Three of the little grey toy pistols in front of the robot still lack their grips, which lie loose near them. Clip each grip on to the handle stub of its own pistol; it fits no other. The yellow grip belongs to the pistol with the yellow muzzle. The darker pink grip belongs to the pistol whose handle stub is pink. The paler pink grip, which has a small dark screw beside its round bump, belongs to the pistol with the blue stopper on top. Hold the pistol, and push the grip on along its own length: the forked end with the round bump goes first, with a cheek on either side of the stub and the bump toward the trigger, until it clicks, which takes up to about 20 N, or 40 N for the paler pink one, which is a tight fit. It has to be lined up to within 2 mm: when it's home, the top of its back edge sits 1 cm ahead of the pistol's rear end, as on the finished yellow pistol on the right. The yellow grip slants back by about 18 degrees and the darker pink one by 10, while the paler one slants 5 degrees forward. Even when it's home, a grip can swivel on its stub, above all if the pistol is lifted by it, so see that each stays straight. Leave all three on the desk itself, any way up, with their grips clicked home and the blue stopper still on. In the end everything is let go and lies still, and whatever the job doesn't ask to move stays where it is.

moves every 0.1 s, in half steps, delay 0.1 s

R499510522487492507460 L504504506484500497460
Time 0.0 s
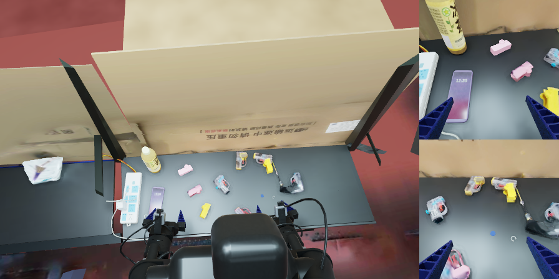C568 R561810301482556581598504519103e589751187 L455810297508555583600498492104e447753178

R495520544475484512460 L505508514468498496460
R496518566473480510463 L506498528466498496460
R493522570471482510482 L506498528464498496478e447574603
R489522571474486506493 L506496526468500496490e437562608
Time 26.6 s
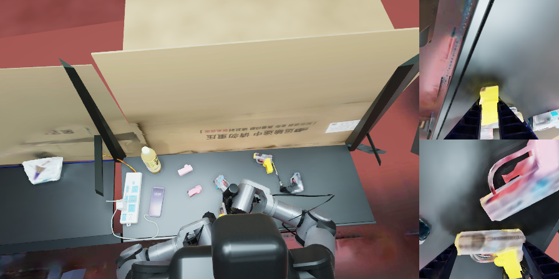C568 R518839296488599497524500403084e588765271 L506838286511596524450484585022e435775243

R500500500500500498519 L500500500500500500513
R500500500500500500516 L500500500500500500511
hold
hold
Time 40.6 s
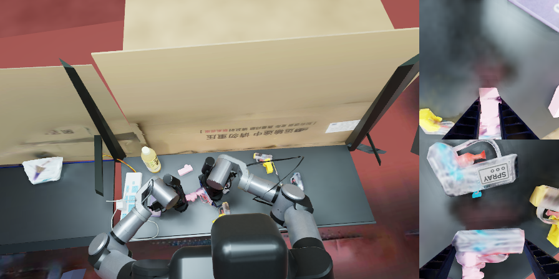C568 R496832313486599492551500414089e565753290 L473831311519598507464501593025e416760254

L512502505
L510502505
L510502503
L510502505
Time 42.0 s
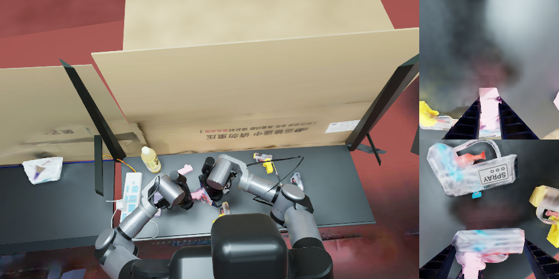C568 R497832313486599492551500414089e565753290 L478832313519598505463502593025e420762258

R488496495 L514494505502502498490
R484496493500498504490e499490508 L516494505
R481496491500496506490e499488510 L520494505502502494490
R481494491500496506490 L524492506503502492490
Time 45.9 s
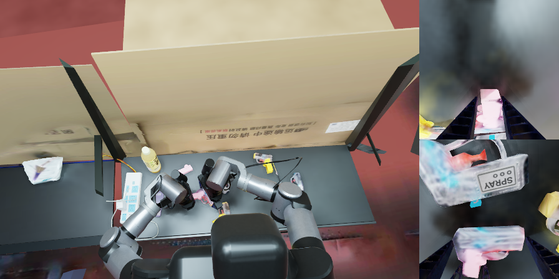C568 R496838313486599492551500414102e564752291 L479839313520598503465505593035e423763259

hold
hold
R502472500502496498500 L502480502
R502444500502494496500 L500462504
R509446513506486494500 L499456508
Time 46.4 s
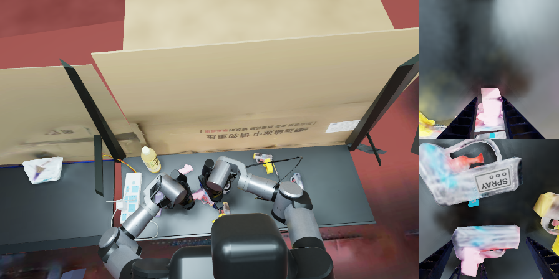C568 R497833313488599493552500415102e565750292 L479836313520598502465505593035e422762259

R521464521509480493500 L499458512
R536484529511476489500 L492470526
R542496531511472487500 L485482541502498500500
R546504533511472485500 L476496555504496502500
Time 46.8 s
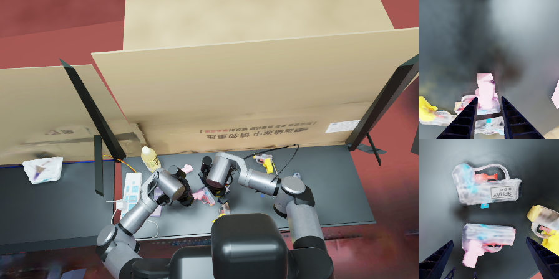C568 R503829318496600498566501425102e565746296 L477830317520598503464504593035e421760262

R546506535511474485500 L476502559
R527504520507438490500 L476502560
R510500507500400496500 L476502562502496500500
R500498502498390498500 L476502562e522494528
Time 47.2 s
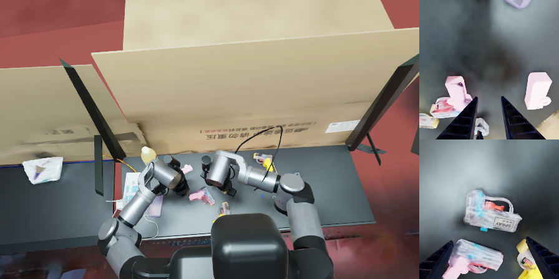C568 R509830322503600503593499464102e564742297 L471831329519598505463502593035e424758268

R500500504498396496500 L478502557502498500500e522494526
R498500500498438498500 L485502537
R498500500498450498500 L488500531502498500500
R502500502498440498500 L490500533
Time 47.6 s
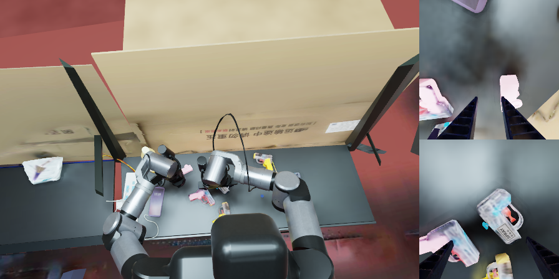C568 R509830322503600503598496521102e561740299 L467832338519598507463501593035e427756272

R498498502498442498500 L490498535502498498500
R498498500500456500500 L492500528
R498500500498432500500 L497500514
R500500500496400498500 L504498504
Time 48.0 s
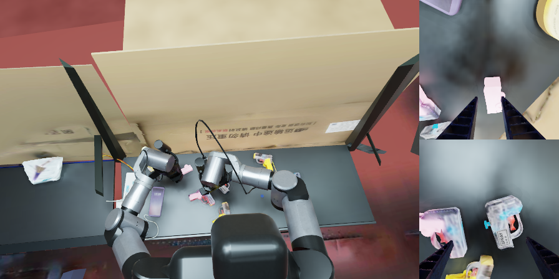C568 R509830323503600503579496562102e560738299 L465832343519598508462500592035e428755275

R500498500498390496500 L504496502
R498498498498390496500e502498500 L504496502
R500500498496390498500e506500500 L504498502
R498500496496392498500 L504498502
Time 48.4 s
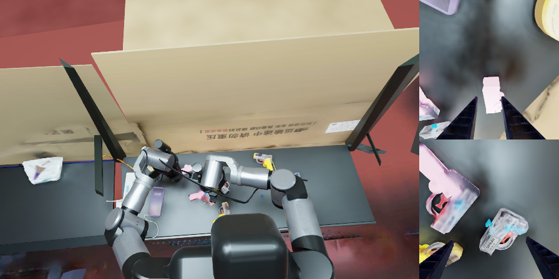C568 R508830323503600503507497600102e559736300 L465832343519598508462500592035e429755275

R500500500498392496500 L504498500
R498498500496390496500
R508502505498432496500
R512506507502476496500e506504498
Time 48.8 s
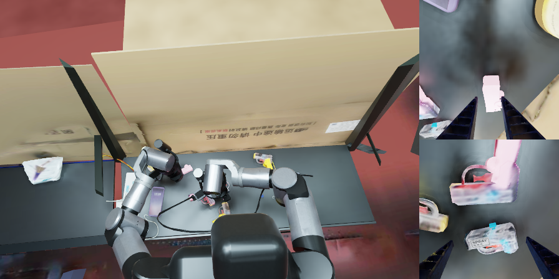C568 R509830323504600503442500581102e561735301 L466832343519598508462500592035e429755275

R512508507504492496500
R508506503502494496500
R506506504500492496500
R508506505502492496500
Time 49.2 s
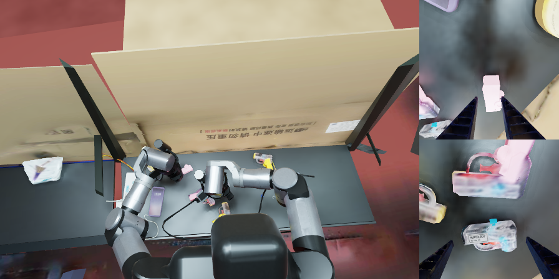C568 R511831324506600505437500578102e561735301 L466832343519598508462500592035e429755275

R510504507502494496500
R506502504
hold
hold
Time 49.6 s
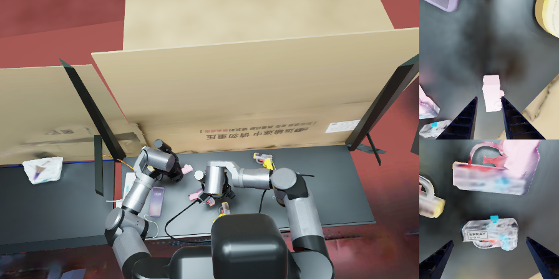C568 R512832325508599507435500576102e561735301 L466832343519598508462500592035e429755275

hold
hold
R500512500 L500510504500498500513
R502520502 L502520506500498500513
R504518500 L500516506500498502508
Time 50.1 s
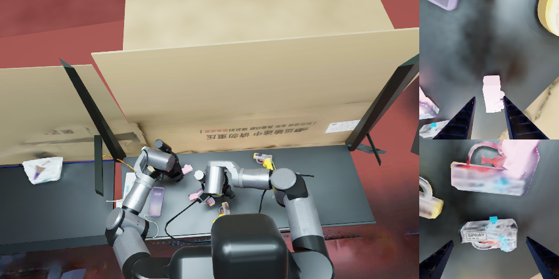C568 R512834325508599506435500576102e561736300 L466834343520598508461501592047e430755275

R502514500 L498512504
R500514500 L498512502
R500516500 L498514502
R502514500 L498514500
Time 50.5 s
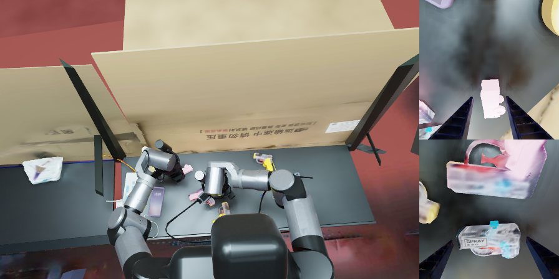C568 R512836326508599507435500576102e560737299 L466836344519598508460501592048e431756276

R502512498 L496514500
R502512498 L496514502
R500512500 L496514500
R500508500e494494502 L498508500
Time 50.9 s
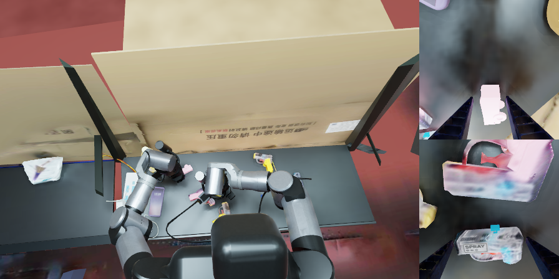C568 R512839325508599506435500576102e559738299 L466838344519598508460501592048e432756276

Re496492504
hold
hold
hold
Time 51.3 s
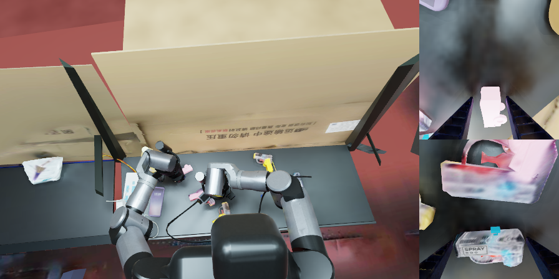C568 R512839325508599507435500576102e559738299 L466839344519598508460500592048e432756276

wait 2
R500500500500500500460 L500500502502500500460
R500500500500500500460 L500500502502500500460
R500500500500500500460 L500500498500500500466
R500500500500500500460 L498502498498500500478
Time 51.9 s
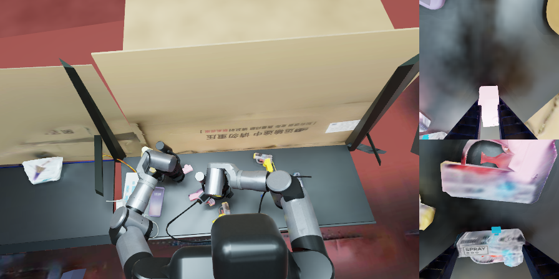C568 R512839325508599507435500576082e559738299 L466839344519598509461500592022e432756276

R500500500500500500460 L498502498500500500479
R500500500500500500460 L498500498500500500479
R507474492498514506490 L503484492500502500490
R513446485497528512490 L509468487
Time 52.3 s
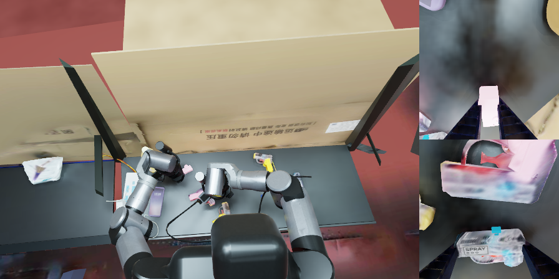C568 R513838324507600505439500579082e562736300 L466838343519598508461500592022e431756275

R524436478497530514490 L515464485502506500490
R527442464495528514490 L517468483502506500490
R522460469495520510490 L513478487
R522458469493520510490 L515484481500506500490
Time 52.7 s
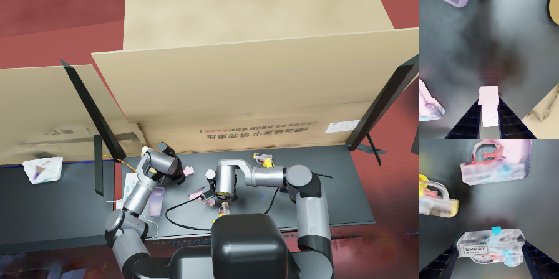C568 R518827320499600503456497590082e575731302 L469832340518598508463500593022e428756273

R528450466493528512490 L516486473500506502490
R522462477495520508490 L513488479
R505486486496552504490 L516488477502506500490
R500498496494594500490 L518484471502508500490
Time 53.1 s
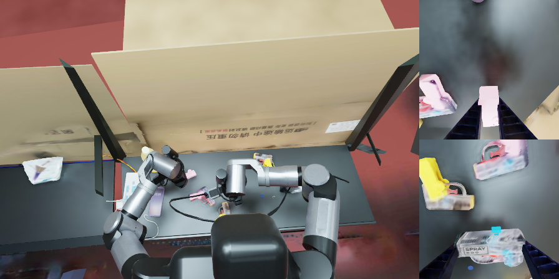C568 R522820315494600500483499599082e583730301 L471830335518598507466499594022e426757271

R500500500492608499490e499540486 L523482463500508500490
R500500502492610499490e501544484 L522482465502508502490
R500500500494610500490 L522482465502508502490
R500500502494610500490 L523482463500508500490
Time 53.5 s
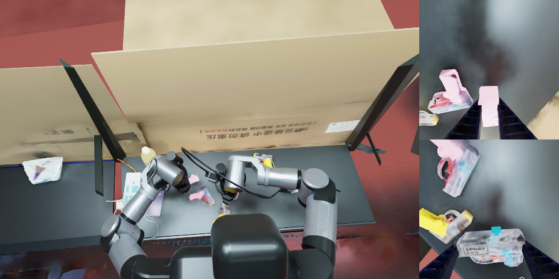C568 R522820315494600500561504579082e583736299 L475826327517598506471499596022e424758268

R500500502494608500490 L521482463500506500490
R500500502494608500490 L523482463502506500490
R500500500494610500490e512538477 L523482463502508502490
R502500500494610500490e512540475 L523482463502508502490
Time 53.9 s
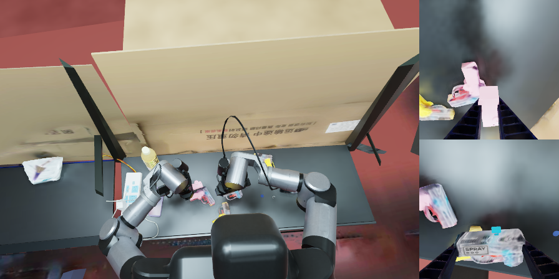C568 R522820315495600500600505508082e584741296 L479823320516599506475498597022e423759266

R498500498492610501490 L524480466502508500490
R498500500494608502490 L527480464500508500490
R500500500494604502490 L540474465500508502490
R500498498494596500490 L550470465502508500490e508490523
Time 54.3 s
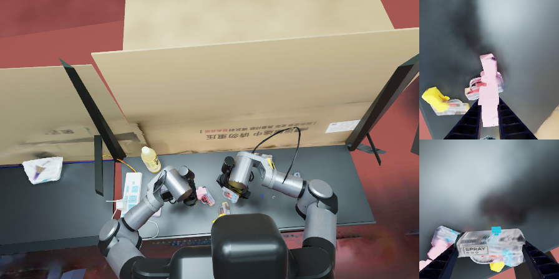C568 R522820315494600500574504433082e586747292 L484819312515599505479499598022e423759266

R500498498496564500490 L542474479502506498490e500482526
R502486494498532504490 L531480482502506500490
R507476492496520506490 L533480482
R508474495496516506490 L533480482502504500490
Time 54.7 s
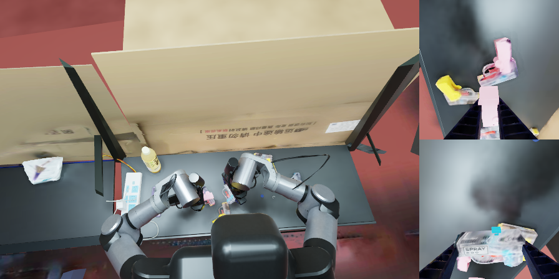C568 R522818314492600498547502412082e589749289 L492815307515599505482498598022e424757269

R506480494498514506490e524484502 L525484488500504500490e500476528
R506486496498508504490e522482505 L519488493e492470530
R506488498498508502490 L510490497
R502488498498510504490 L515490493502504500490
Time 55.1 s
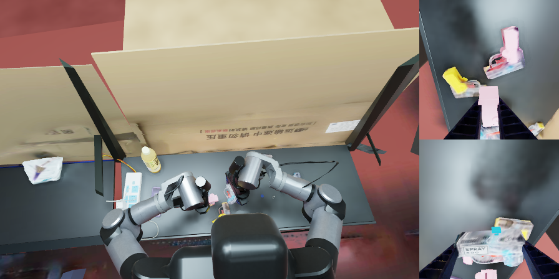C568 R523814313489599497539501408082e593747289 L495813305515599505483498599022e425755273

R502488500498510504490 L515490493
R502490500498510504490 L512492497e497476520
R502492498498510504490 L510492497e493472522
R504492498498508502490e514486503 L510492497
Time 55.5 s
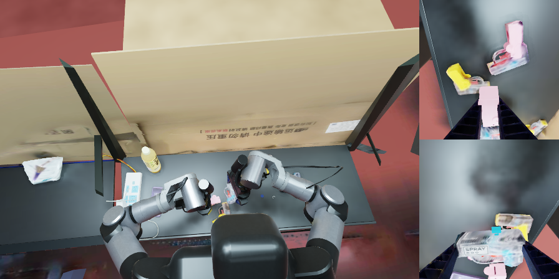C568 R524812313486599496532501405082e594747288 L497812304514599505484497599022e425753275

R502492498498508502490e514484505 L513492493
R504494502 L508494497
L504496500e499488510
L504498502e497488510
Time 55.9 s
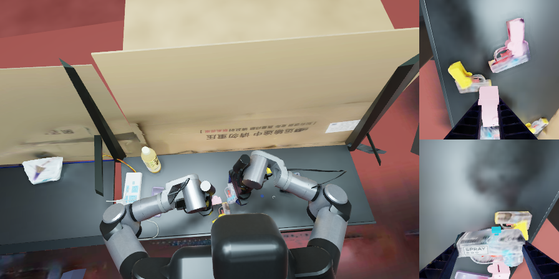C568 R524812313485599495529500404082e596745289 L498811303514599505485498599022e425751276

L502496502
L504496500
L502498500
L504498500
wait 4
L510502501502502496490
L520502503504502494490
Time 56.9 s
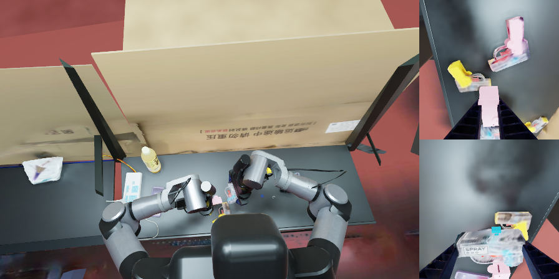C568 R524811313485599495529500404082e596745289 L500811303516599506485497599022e426750277

L522504503
L520504501
L516502505
L512502505e507488515
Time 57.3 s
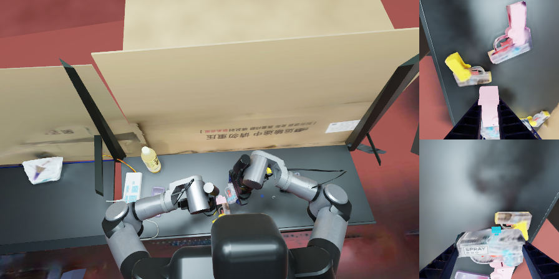C568 R524811313485599495529500404082e596745289 L504811303518598507486496599022e428751278

L508502505e503486514
L508500505
L510500503
L510502503
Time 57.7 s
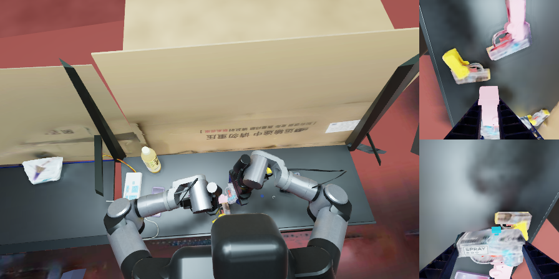C568 R524811313485599495529500404082e596745289 L506811304517598507486495599022e429750280

L508502501
L504502500
hold
hold
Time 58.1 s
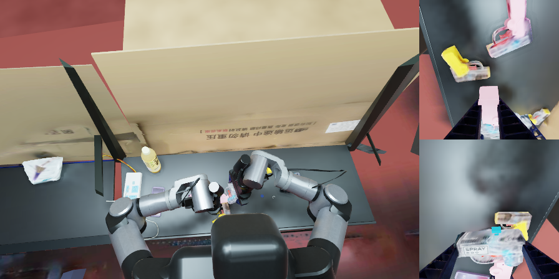C568 R524811313485599495529500404082e596745289 L507811305517598507486496599022e430750281

hold
R492498497500498502490 L508498501500500496490
R486496495500498504490 L516496501502502494490
R482494495500498506490 L518494501502502494490
R480494493500498506490 L522492501502502494490
R477494490500496506490 L524492502502502494490
